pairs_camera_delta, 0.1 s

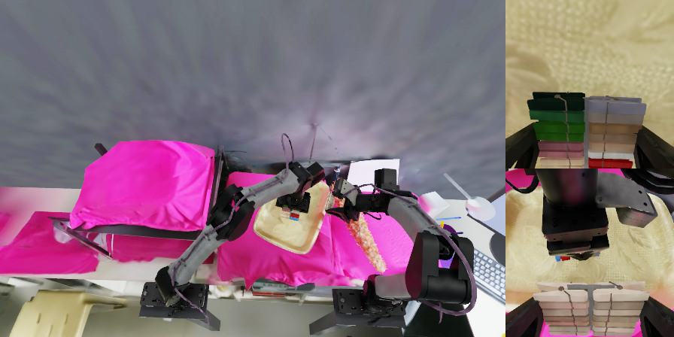R 269 116 921, -73 8 68, 38 -78 49, 64. L 148 147 1026, 3 51 86, 97 21 -16, 64. Camera 959, -2 -56 -83

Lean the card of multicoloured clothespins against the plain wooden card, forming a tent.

R: position x=+0 y=+0 z=+0 rotation rx=+0.1 ry=+0.0 rz=+0.0 grip=-10 | L: position x=-3 y=-1 z=+0 rotation rx=-0.1 ry=-0.1 rz=+0.0 grip=-7
